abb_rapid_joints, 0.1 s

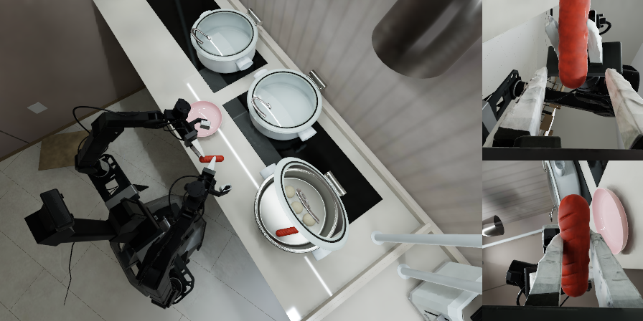R joints 29 113 -63 -39 5 100, 453 -54 161, 80 56 -22, -29 5 -96, 27. L joints -23 132 -108 4 -67 -71, 424 -17 175, -3 -98 -21, 14 -21 97, 55. Camera 371 -336 1009, 19 24 -95, 79 -61 0
T_ROB_R: MoveAbsJ [29.3,113.2,-63.0,-38.9,4.7,100.3], vmax, fine, tool0;
T_ROB_R: g_MoveTo 26.8;
T_ROB_L: MoveAbsJ [-23.4,132.3,-108.0,4.2,-66.6,-71.3], vmax, fine, tool0;
T_ROB_L: g_MoveTo 55.1;

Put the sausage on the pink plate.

T_ROB_R: g_MoveTo 15.1;
T_ROB_L: MoveAbsJ [-24.6,133.0,-107.6,1.8,-65.5,-72.7], vmax, fine, tool0;
T_ROB_L: g_MoveTo 15.4;
